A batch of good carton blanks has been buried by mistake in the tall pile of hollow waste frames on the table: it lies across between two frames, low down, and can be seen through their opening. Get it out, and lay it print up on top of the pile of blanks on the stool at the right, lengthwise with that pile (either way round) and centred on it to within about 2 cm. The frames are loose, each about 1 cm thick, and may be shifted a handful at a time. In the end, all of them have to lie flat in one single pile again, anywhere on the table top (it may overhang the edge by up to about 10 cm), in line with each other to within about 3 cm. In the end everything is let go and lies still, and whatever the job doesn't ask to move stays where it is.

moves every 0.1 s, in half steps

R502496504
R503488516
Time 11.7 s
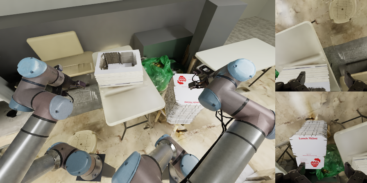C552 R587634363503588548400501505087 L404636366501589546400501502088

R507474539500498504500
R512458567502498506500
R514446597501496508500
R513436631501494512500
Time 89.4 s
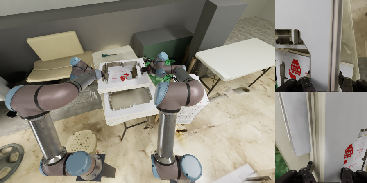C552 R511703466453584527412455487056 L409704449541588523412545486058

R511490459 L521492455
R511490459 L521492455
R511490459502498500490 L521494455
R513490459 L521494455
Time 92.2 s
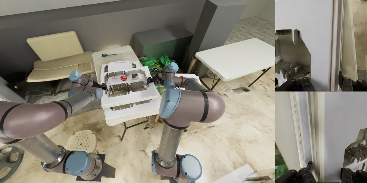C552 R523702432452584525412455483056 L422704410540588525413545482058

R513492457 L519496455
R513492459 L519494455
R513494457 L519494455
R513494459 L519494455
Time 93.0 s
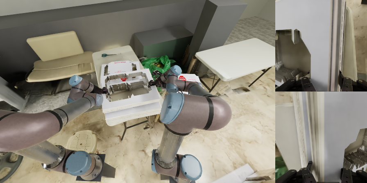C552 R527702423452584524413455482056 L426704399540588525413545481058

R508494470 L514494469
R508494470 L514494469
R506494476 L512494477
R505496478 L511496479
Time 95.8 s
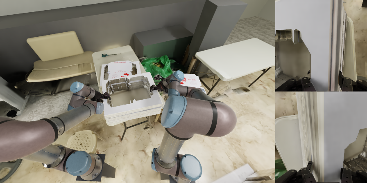C552 R530706414451584524413455481056 L430708389539588526413545481058

hold
hold
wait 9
R496496500500498500532 L502498500500498498524
R496496500500498500532 L502496500500498498524
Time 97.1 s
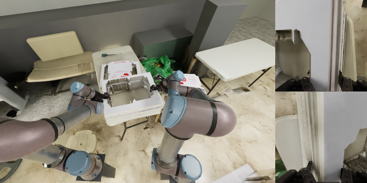C552 R530706414451584524413455481056 L430708389539588526413545481058

R500488500500498500532 L500488500500498498524
R502478500500500500532 L498478500502500498524
R506470502500500500523 L494468500502500500526
R510464503500500500508 L490464499502500500510
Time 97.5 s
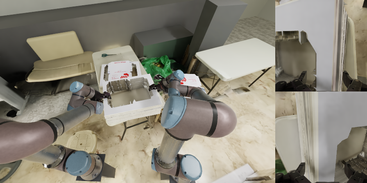C552 R529704414451584523413455481087 L430706389540588526413546480082

R514462503 L488462499
R516460503 L486460499
R518460505 L486460499
R518462505 L486460499
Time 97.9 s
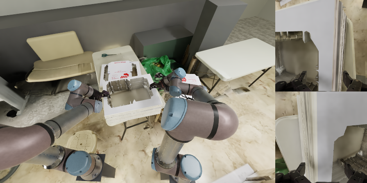C552 R531700414451584523413454481087 L428702389540588527413546481082

R516470503 L490466499
R512478503 L492474499
R508486501 L494480500
R504492500 L494486500
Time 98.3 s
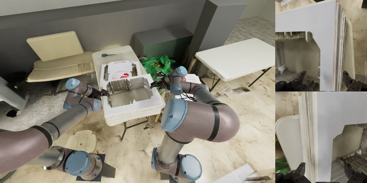C552 R532698414451584523413454481087 L428698389540588527413546481082

R504494500 L494488500
R502496500 L494488500
R502496502 L496490500
L496490500
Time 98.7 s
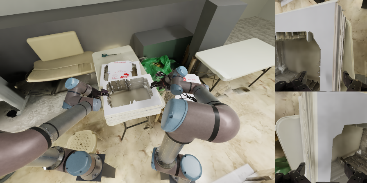C552 R532697414451584523413455481087 L427697389540588527413546481082

L496490500
L496490500
L496492500
L496494502
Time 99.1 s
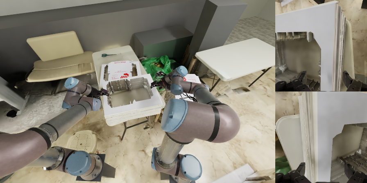C552 R532697415451584524413455481087 L427696389540588527413546481082

L496496502
L498496502
hold
hold
hold
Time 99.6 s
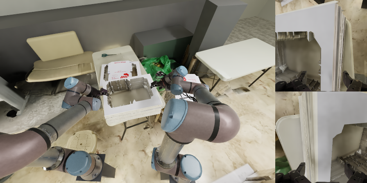C552 R532697415451584524413455481087 L427696389540588527413546481082

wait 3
R500500506
R500498528
R500496560502502498500
R497496600502502496500
R493498640502504494500
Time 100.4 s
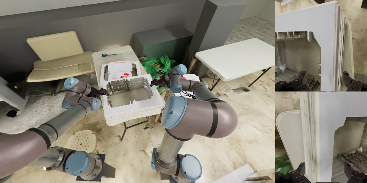C552 R533696421452584524413455481087 L427696389540588527413546481082

R486502675502504494500
R476508707503506492500
R463520728503508492500
R448534741505508492500
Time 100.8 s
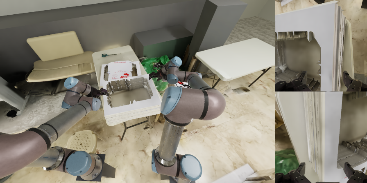C552 R530697444455585526411458482087 L427696389540588527413546481082

R434548746505508492500
R443542689504506494500
R434552682504506494500
R422564675504508494500
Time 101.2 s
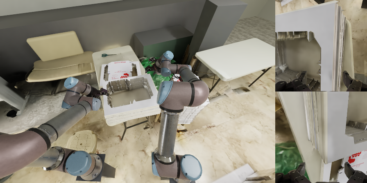C552 R523702470458586529409461484087 L427696389540588527413546481082

R410576678504508494500
R398586674506510496500
R393592659506510496500
R397590636506508498500
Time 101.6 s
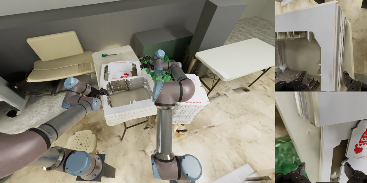C552 R512712491461586533408463487087 L427696389540588527413546481082

R405584610506508498500
R420570583504506498500
R440554556
R460536535
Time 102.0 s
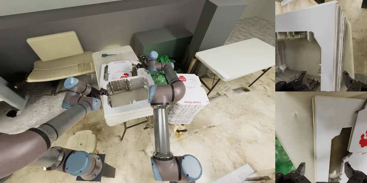C552 R502720503463586536407464489087 L427696389540588527413546481082

R477522519
R487512509
R494506504
R496504502
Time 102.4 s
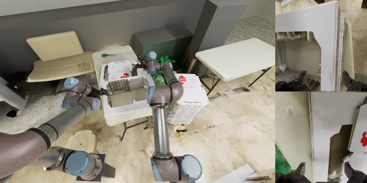C552 R500722505463586536407464489087 L427696389540588527413546481082

hold
hold
L500500506
L498496524
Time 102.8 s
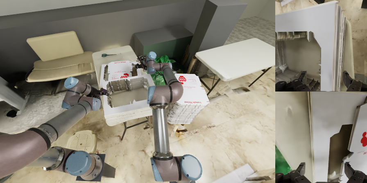C552 R500723505463586536407464489087 L427696389540588527413546481082

L495490550500500502500
L492482586500502502500
L488478621500502504500
L482478657500504506500
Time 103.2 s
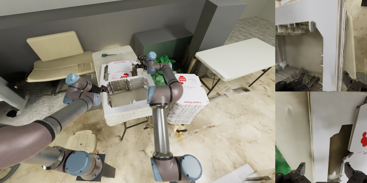C552 R500723505463586536407464489087 L426694398539588526413545481082

L476480687500504506500
L466488712500504506500
L455500730500504506500
L444514743500506506500
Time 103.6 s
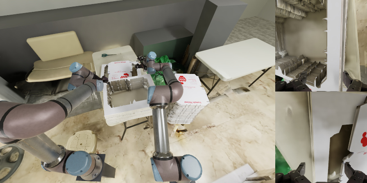C552 R500723505463586536407464489087 L423693422538589525411543482082

L434530748499506508500
L445528691500504506500
L439542688500504506500
L430556686500504506500
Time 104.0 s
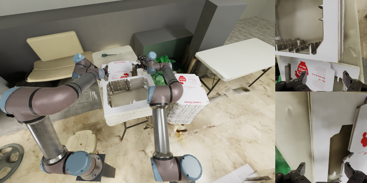C552 R500723505463586536407464489087 L416696448536590524410540484082

L419572695500506506500
L407586696498506506500
L402598686498506506500
L401606666498506504500
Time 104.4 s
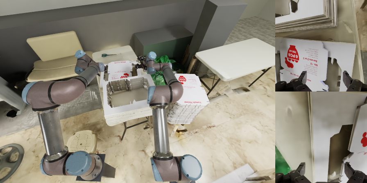C552 R500723505463586536407464489087 L406706471534591523409538486082

L402606644498506504500
L410602620500504504500
L421592597
L435576574500504502500
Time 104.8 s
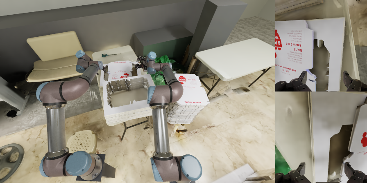C552 R500723505463586536407464489087 L395718487533592522408537488082

L451558551
L468538532
L481522517
L489510509
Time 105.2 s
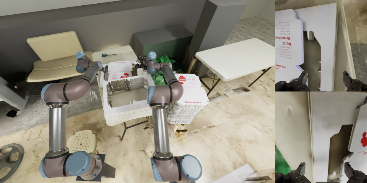C552 R500723505463586536407464489087 L391724491533592521407536489082

L494504504
L496502502
hold
hold
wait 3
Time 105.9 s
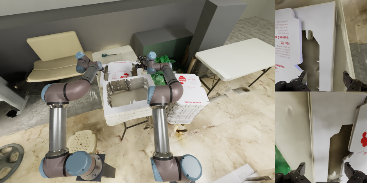C552 R500723505463586536407464489087 L390724492533592521407536489082

R500508502502500500488 L502510502500500500488
R500516504502500500488 L502520504500500500488
R500518506502500500488 L502520504500500500488
R498526506 L504526506
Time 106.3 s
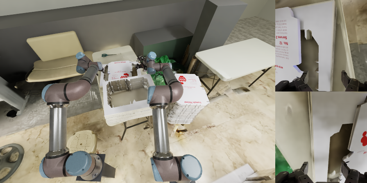C552 R500723505463585537407465489076 L390726492533592521407536489073

R498532506 L504526506500498500493
R498532506 L504528506
R495530508 L506528506
R496528506 L508526507
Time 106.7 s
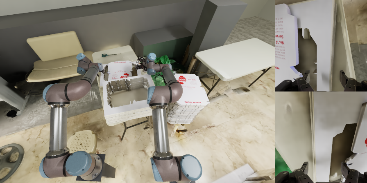C552 R500726506463585537407465489075 L390729492533592521408536488070

R494528506 L508524507
R494526506 L508522505
R494520504 L508516505
R494520504 L508516505
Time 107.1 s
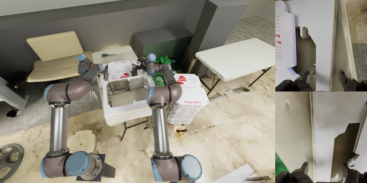C552 R499728507463585537407464489075 L391732493533592521408536488069

R494518504 L508514505
R494518504 L508514505
R494518504 L508514505
R494518502 L506512504
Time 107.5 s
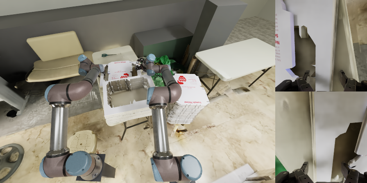C552 R499729507463585537407464489075 L392734493533592521408536488069

R496516502 L506512504
R496516502 L506510504
R496514502 L506508502
R496514502 L504506502
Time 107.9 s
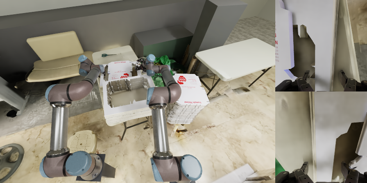C552 R499730507463585537407464489075 L392735494533592521408536488069

R496514502 L504504502
R496514502 L504502500
R496514502
R494514502
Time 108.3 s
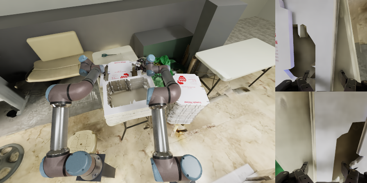C552 R498731508463585537407464489075 L392735494533592521408536488069

R494514502
R494514502
R496514502
R496514502
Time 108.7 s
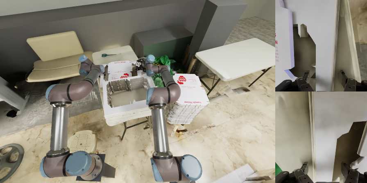C552 R498732508463585537407464489075 L392735494533592522408536488069

R496514502
R496512500
R496512500
R496510498
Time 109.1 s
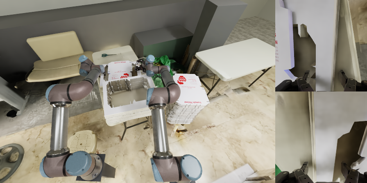C552 R498733508463585537407464489075 L392735494533592522408536488069

R498508498
R498508500
R498508498
R498508498
hold
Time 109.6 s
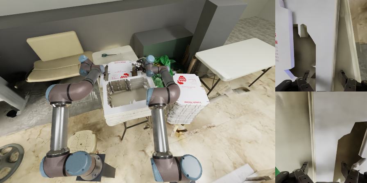C552 R497734508463585537407464489075 L392735494533592522408536488069

hold
hold
R500500500498500500460 L500500500500500500460
R500500500500500500460 L500500500500500500460
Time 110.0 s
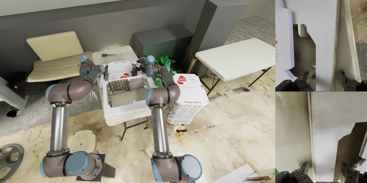C552 R497734508463585536407464489075 L392735494533592522408536488069

R500498500500500500460 L500500500500500500460
R500496502
R500496502500500500460 L500500498500500500460
R496496500500500502460 L502494498500502500460
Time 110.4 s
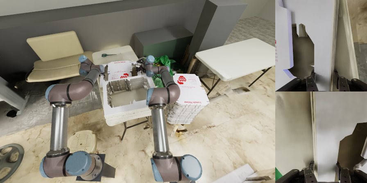C552 R498734508463586536407465489049 L391735494532592522407536488043

R496496500500500502460 L502492496500502500460
R496496500500500502460 L502492496500502500460
R496484500 L502482496498502500460
R498474500 L502470498
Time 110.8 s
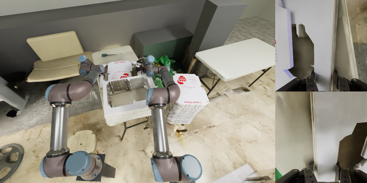C552 R498734508463586536407465489049 L391735494532592522407535488043

R498464500 L504460500
R498452502 L504450502
R498442504 L504440506
R498436506 L504436506
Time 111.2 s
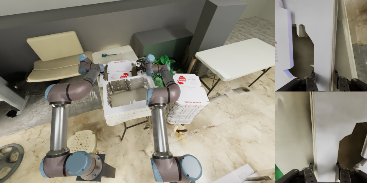C552 R498732508463586535407464490048 L391732493532593520407535488043

R498448504 L504446504
R498458504 L504458504
R498468504 L504468504
R498476504 L504476504
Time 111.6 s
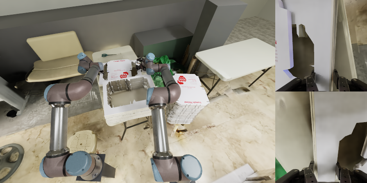C552 R498728508463586535407464490048 L391729493532593520407535488043

R498480504 L504478506
R498480504 L504480506
R498482504 L504480506
R498482504 L504482504
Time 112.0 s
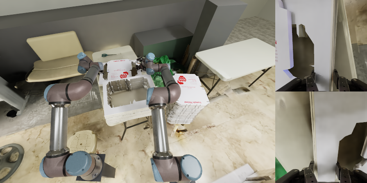C552 R498728508463586535407464490048 L391728493532593520407535488043

R498482504 L504482504
R498482502 L504484504
R498482502 L504484504
R498482502 L504484504
R498484502 L504484504
R498484504 L504484504
R498484504 L504484504
R498484504 L504484504
R498484504 L504484504
R498484504 L504484504
R498486504 L504484504
R498486504 L504484504
R498486504 L504484504
R498486502 L504484504
R498486502 L504484504
R498486502 L504484504
R498488502 L504486504
R498490502 L504490504
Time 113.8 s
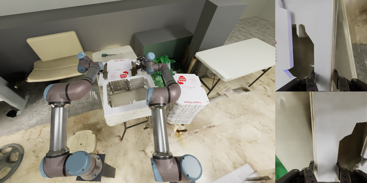C552 R498727508463586536407464490048 L391727493532592520407535488043

R498492502 L504492504
R498494500 L504492502
R498494500 L504492502
R498494500 L504494502
R498494500 L504494502
R498494500 L504494502
R498494500 L504494502
R498494500 L504494502
R498494500 L504494502
R498494500 L504494502
R498494500 L504494502
R498482500 L504482502
R498470500 L504470502
R498460500 L504460502
R498452500 L504452502
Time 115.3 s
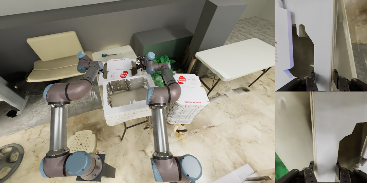C552 R498725508463586536407464490048 L391725493532592520407535488043

R498446502 L504446502
R498446502 L504446502
R498444502 L504444502
R498444500 L504444502
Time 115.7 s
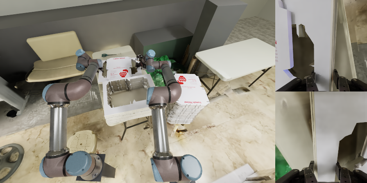C552 R498719508463586536407464490048 L391719493532592520407535488043

R498444500 L504446502
R498444500 L504444500
R498444500 L504444500
R498444500 L504444500
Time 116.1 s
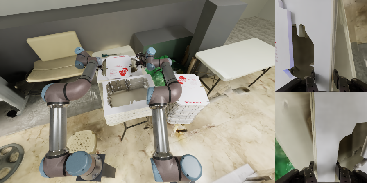C552 R498713508463586536407464490048 L391713493532592520407535488043

R498444500 L504444502
R498442500 L504444502
R498444500 L504446502
R498442500 L504444502
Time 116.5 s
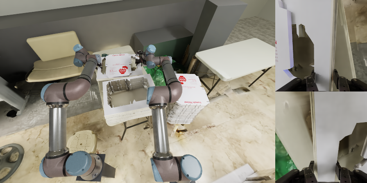C552 R498707508463586536407464490048 L391707493532592520407535488043

R498442500 L504444500
R498444500 L504446500
R498444500 L504446500
R498444500 L504446500
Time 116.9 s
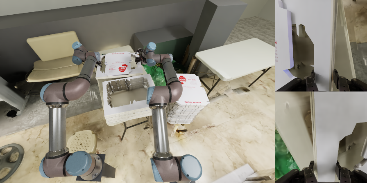C552 R498702508463586536407464490048 L391702493532592521407535488043

R498444498 L504446498
R501444492 L507446492
R503446486 L509448487
R505450482 L509452483
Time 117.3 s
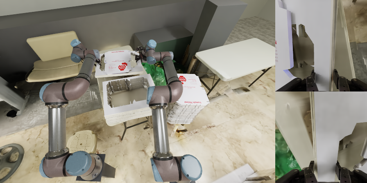C552 R498696507463586536407464490048 L392696493532592521407535488043

R508458476 L514462473502498498490
R510470469 L514472465
R510476465 L517480461
R512480463502498500490 L519486459
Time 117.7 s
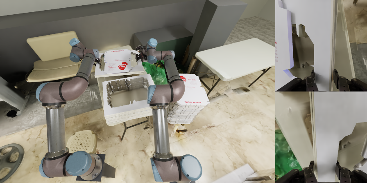C552 R499692504463586536407464490048 L393692489532592521407535488043

R513486461 L519490457
R513490459 L519494455
R513492459 L519496455
R513492457 L519498455
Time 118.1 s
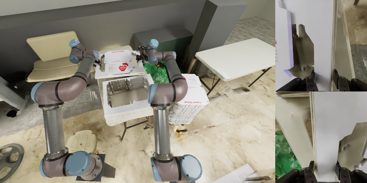C552 R501691499463585536407464489048 L395692484533592522407536488043

R513492459500498500490 L519498455
R513492459 L519498455500498500490
R513494459 L519500453
R513494459 L519500455
